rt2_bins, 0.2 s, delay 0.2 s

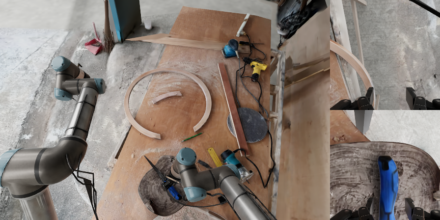R 300 3 90, -18 19 -97, -65 72 26, 57. L 795 479 222, 31 -17 -94, 32 95 -7, 57. Camera 82 14 1151, 53 4 -84, 7 -100 0

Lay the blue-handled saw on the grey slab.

0 141 117 158 128 128 128 91 128 128 128 128 128 128 87
